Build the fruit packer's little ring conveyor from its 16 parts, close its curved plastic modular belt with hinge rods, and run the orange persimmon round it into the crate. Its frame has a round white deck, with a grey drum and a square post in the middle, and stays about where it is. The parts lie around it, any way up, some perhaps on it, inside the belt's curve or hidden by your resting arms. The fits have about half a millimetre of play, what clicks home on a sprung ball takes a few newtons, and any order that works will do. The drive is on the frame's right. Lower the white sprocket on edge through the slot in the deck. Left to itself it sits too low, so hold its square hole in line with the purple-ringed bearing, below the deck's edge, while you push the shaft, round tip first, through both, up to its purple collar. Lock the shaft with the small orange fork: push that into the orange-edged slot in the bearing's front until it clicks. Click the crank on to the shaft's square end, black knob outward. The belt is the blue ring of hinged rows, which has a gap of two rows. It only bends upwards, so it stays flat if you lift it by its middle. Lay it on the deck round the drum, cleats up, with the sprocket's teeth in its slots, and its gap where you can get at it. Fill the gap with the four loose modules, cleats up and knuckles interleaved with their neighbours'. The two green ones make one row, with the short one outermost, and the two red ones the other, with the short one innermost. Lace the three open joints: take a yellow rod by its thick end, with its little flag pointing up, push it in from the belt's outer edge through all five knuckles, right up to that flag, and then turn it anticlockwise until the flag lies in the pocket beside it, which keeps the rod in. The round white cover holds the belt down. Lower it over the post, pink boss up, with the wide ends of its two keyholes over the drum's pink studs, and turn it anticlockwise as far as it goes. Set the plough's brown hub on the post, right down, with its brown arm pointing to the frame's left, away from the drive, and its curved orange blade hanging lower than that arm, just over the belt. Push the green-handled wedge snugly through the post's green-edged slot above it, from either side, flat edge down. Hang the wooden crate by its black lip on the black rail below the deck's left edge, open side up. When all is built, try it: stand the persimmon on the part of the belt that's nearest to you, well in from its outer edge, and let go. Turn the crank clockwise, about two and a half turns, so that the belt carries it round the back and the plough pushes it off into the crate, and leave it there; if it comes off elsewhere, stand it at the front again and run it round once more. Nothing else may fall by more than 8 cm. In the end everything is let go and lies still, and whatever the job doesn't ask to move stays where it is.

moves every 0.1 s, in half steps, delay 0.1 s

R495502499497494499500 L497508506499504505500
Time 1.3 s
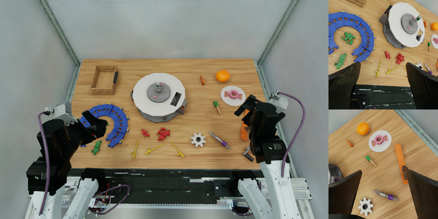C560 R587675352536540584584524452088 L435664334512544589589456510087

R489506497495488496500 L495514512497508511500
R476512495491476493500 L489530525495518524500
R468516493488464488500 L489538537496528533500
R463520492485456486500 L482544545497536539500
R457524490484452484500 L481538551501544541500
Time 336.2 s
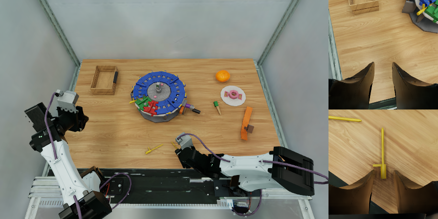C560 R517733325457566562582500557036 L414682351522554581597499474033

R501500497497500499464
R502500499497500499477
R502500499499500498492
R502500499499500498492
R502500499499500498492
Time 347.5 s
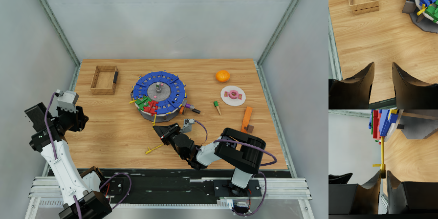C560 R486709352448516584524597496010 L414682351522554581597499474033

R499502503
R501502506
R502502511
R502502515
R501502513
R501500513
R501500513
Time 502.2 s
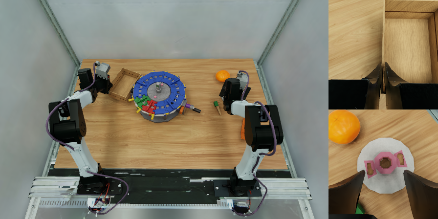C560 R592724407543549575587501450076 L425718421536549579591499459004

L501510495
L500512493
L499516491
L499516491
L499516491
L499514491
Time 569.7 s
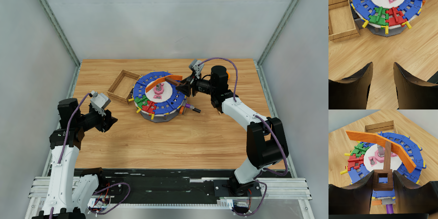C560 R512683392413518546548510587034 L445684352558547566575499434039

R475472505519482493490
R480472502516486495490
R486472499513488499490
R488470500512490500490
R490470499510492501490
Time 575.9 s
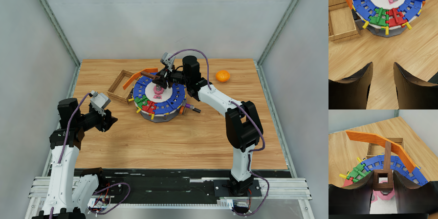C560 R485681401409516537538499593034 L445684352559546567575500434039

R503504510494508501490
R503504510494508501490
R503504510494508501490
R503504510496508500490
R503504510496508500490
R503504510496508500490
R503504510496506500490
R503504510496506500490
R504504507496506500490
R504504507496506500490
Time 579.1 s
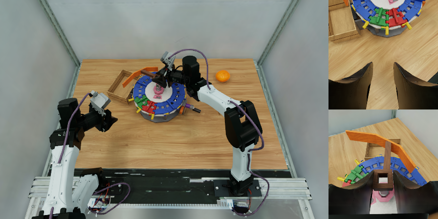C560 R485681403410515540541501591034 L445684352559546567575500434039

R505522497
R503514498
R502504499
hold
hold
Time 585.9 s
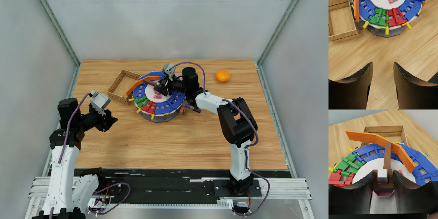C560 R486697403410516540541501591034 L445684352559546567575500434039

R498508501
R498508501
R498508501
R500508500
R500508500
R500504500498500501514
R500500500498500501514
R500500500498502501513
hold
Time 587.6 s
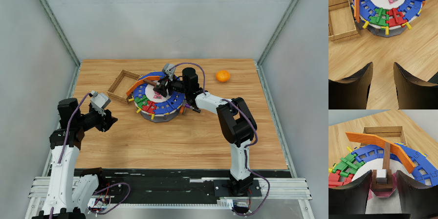C560 R486698403410515541541501591047 L445684352559546567575499434039

R501498497
R501496497
R501496497
R501496497
R501496497
R501496497
R501496497
R501496497
R501496497
R501496497
R501496497
R501496497
R501496497
R501496497
R501496497
R501490497
R501484497
R501456497
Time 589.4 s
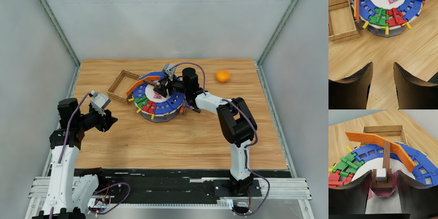C560 R486698403410516541542503591047 L445684352559546567575499434039

R500430500
R513396499502504499500
R524364502505508501500
R553382499507518500500
R578418498504526500500
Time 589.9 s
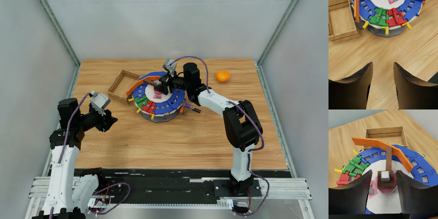C560 R489685400411518543544504590047 L445684352559546567575499434039

R594464498501534497500
R574504500495528496500
R572516500493528495500
R574506500494530497500
R589498494496534498500
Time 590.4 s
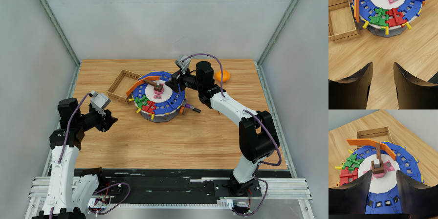C560 R504683398420522557559504581047 L445684352559546567575499434039

R573484502500528500500
R573480502502528499500
R574488500501528497500
R589502494495534496500
R572498500498528497500
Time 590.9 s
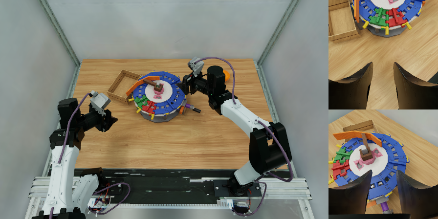C560 R520681396433525570573504569047 L445684352559546567575499434039

R573492502499528498500
R576496499499528498500
R592502495496534498500
R572498497498528497500
R572494497498528497500
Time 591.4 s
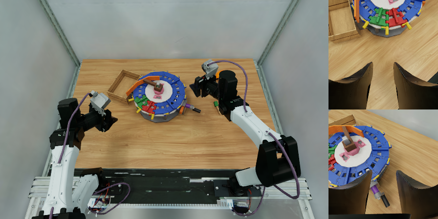C560 R535681393447527580584503554047 L445684352559546567575499434039

R577498497498528497500
R594506494495532496500
R575504498496526498500
R572502497496526498500
R573508494496528498500
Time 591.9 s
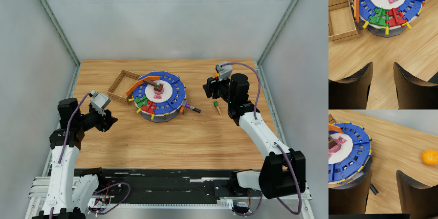C560 R549680391461530587592502540047 L445684352559546567575499434039

R590514491495532496500
R571510495496526498500
R562526499499524498500
R554548501499520498500
R560566500498522497500
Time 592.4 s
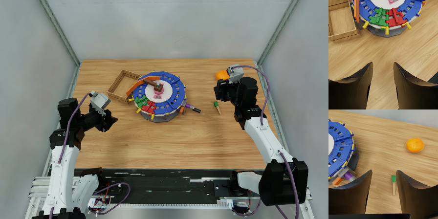C560 R562686388476535591597502525047 L445684352559546567575499434039

R547538509503518498500
R527530519511512498500
R512536525513506499500
R510562524512504500500
R508552525510502501500
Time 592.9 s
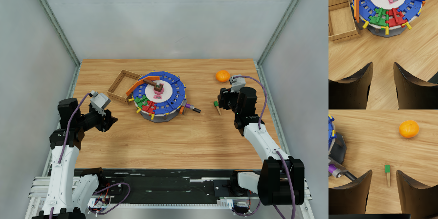C560 R568700386483539591598502518047 L445684352559546567575499434039

R506548526512502500500
R507542531518502499500
R504552530518502499500
R504546527514502501500
R503530529516502500500
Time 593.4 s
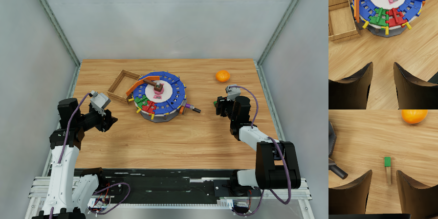C560 R568717385483542589598502517047 L445684352559546567575499434039

R502510531521502500500
R502512531519502501500
R501516525514500501500
R500512523514500501500
R501504522513500499500
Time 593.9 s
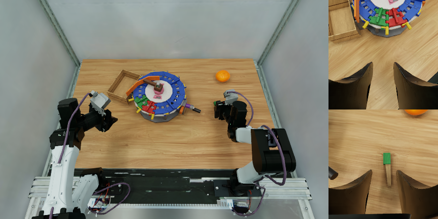C560 R569723386484539591599502517047 L445684352559546567575499434039

R500502521512500500500
R500502521512500500500
R501508518510500501500
R500512516509500499500
R500506516509500499500
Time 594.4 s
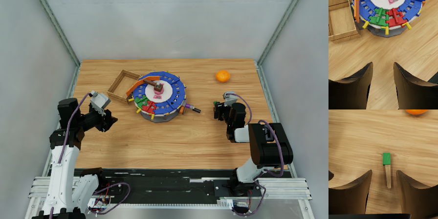C560 R569726387484537591599501517047 L445684352559546567575499434039

R500498516509500499500
R500492516509500499500
R499494514507500500500
R501496513507500500500
R501496513507500500500
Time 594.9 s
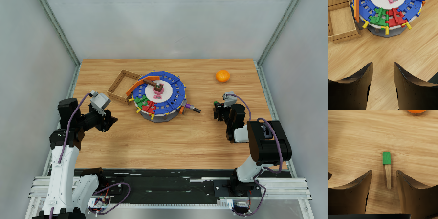C560 R569727388484536592599501517047 L445684352559546567575499434039

R501496513507500500500
R500498512
R500498512
R500500512
R500500512
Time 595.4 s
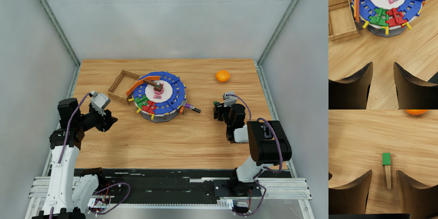C560 R569726388484535592599501517047 L445684352559546567575499434039

R500500512
R500500512
R500500512
R500498512
R501492509
R501490509
R500490507
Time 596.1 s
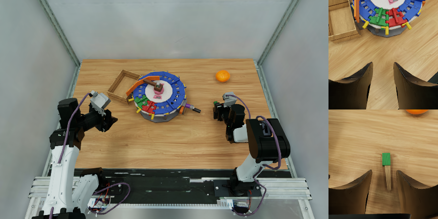C560 R569727388484535592599501517047 L445684352559546567575499434039

R500492507
R500494504
R500494504
R500494504
R500494504
R500494504
R500494504
R500494504
R503498510
R507504512500502500500
R506512522
R505514532
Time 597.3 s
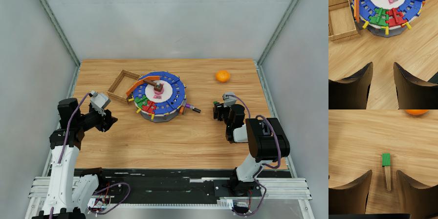C560 R569729388484536592599501517047 L445684352559546567575499434039

R503506537
R503496540509502499500
R502490536509502499500
R501494534507502500500
R499498531
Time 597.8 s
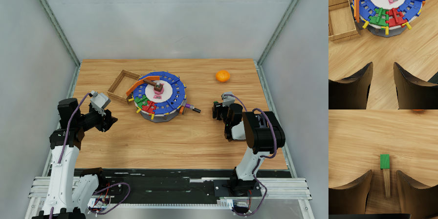C560 R569732392484535592599501517047 L445684352559546567575499434039

R500500528
R499504526
R499504519
R499504514
R498504508
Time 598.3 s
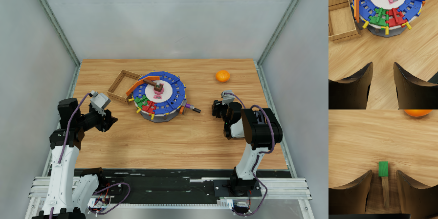C560 R569732395484533593599501516047 L445684352559546567575499434039

R498504508
R498504508
R500504507
R500504507
R500504507
R500504507
R500504507
R500504507
R499504505
R500504504
R500504504
R500504504
R499504505
R500504504
R500504504
R500504504
R498504504
R498504504
R499504503
R499504503
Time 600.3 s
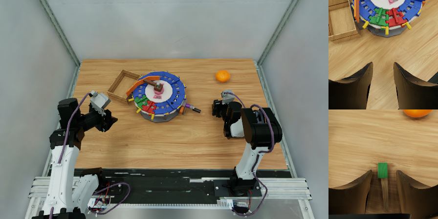C560 R569732396485533593599501516047 L445684352559546567575499434039

R499504503
R499504503
R502504503
R501504502
R499504503
R498504501
hold
R500504500
R500504500
hold
R500504500
R500504500
R500504500
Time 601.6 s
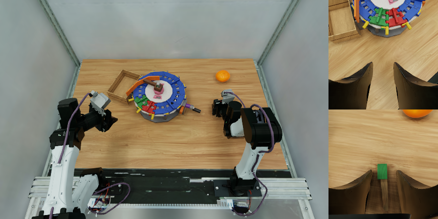C560 R569732397485533593599501516047 L445684352559546567575499434039

R501504497
R499504498
R499504498
R499504498
R501502497499500498460
R501500497499500498460
R501500497497500499465
R501500497497500499484
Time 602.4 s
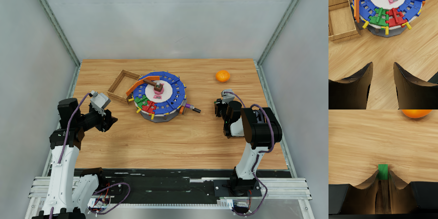C560 R570732397485533593599501515018 L445684352559546567575499434039

R501500497497500499483
R501500497499500498483
R500500496
hold
hold
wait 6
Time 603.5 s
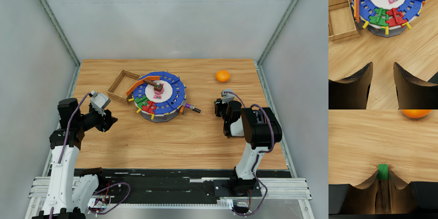C560 R570732397486533593599501515018 L445684352559546567575499434039

hold
hold
hold
hold
R499486498 L511506498504506500500
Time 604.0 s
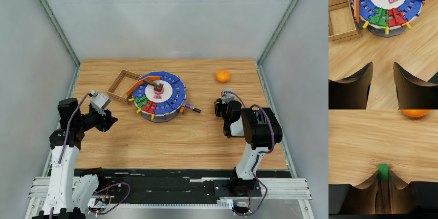C560 R570732397486534593599501515018 L445684352559546567575499434039

R499474498 L522514494507512500500
R499446498 L547528489517524502500
R499420503 L568538486525536499500
R499428505 L556526493525530499500
R484432496499492505490 L553518499530530499500
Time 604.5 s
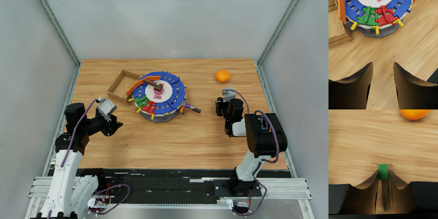C560 R570724395486535593599501515018 L454691348568544559565502424039

R469438483493484511490 L556512504534530499500
R465442483491482512490 L552514502531528501500
R449434476491474517490 L558516496532532500500
R439442466487468521490 L560514500534532499500
R439456464485468522490 L554512501533530497500
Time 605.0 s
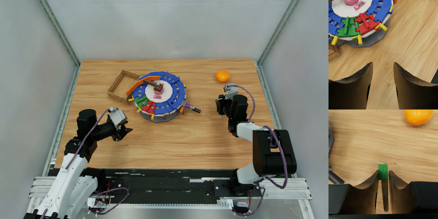C560 R566716389478541589597505522018 L463697346577536552552512415039

R432454459485466525490 L559516498533532497500
R428448456484464528490 L560514500536534498500
R434450462485468525490 L556514500533530497500
R429444458486466527490 L560516495533532497500
R426442453484464528490 L562516496537532497500
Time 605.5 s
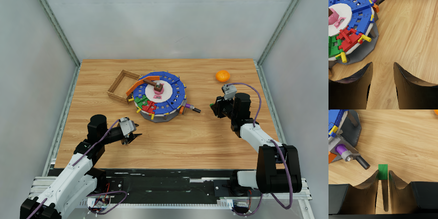C560 R556710379459547578591519536018 L474703343587530539534522409039

R434448458485468525490 L556512497535530496500
R430450451484466528490 L561512494536534495495
R425452447482464529490 L565510497540536493495
R434460455486468527490 L555508495535530493500
R432468452484466528490 L561512490538532494500
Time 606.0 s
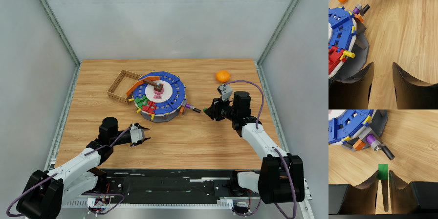C560 R546706369441550563581534548018 L485712340593527523514533406035

R429476449483464531490 L565506492543534491500
R438478457486468527490 L555502495537530492500
R434490455487468529490 L557508490536532490500
R434506451484466528490 L558500492540532488500
R439512455484468528490 L555502491536530490500
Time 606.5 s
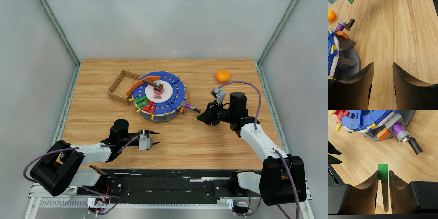C560 R536706360427548548568547556018 L494718338597524509498545411035

R436526447481466527490 L561504490536534490500
R436528447482466529490 L568494497541534487500
R440520454487468529490 L566492501539532487500
R438520453485468530490 L547488501531522489500
R441514458488470530490 L525478504523514489500
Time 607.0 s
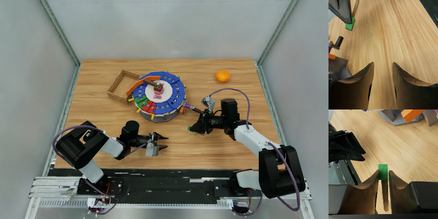C560 R527714349416546528553562558018 L504724335597523494482556419035

R441512458488470530490 L516474507517508490500
R455502471492476526490 L513478506512506493500
R462496478495480524490 L510484506509504495500
R466494481496480521490 L510486506509502495500
R468498477495480519490 L509488507507502496500
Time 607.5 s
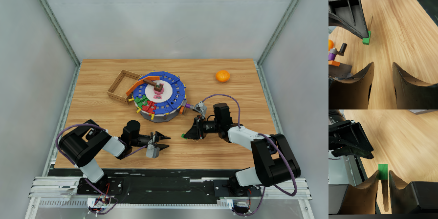C560 R520718343409539516541570559018 L504723335597521493481560422035

R470502476492482518490 L509488507507502496500
R476500479494484517490 L507488505507502496500
R477496481494486517490 L507488505507502496500
R478494483496486516490 L507488505507502496500
R478496483496486516490 L507488505507502496500
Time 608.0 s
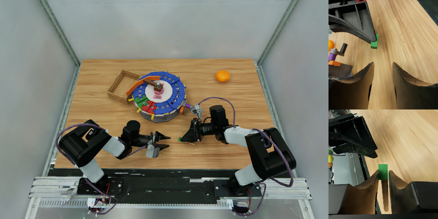C560 R516721340407536509534574558018 L504723335598521493481561423035

R478496483496484516490 L507488505507502496500
R483496487496486514490 L507488505504502495500
R488492491498490513490 L507490505
R490488492498492513490 L505494501
R493488492497492511490
